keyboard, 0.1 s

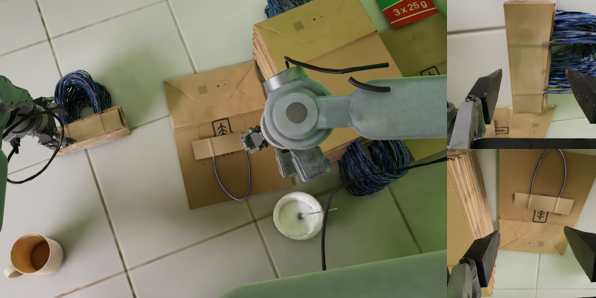R 81 949 286, -8 98 19, -91 1 -41, 65. L -328 1078 344, 22 96 18, -32 -10 94, 63. Camera 1201, 0 96 26, 100 0 0

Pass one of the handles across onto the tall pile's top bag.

L> d1 f7
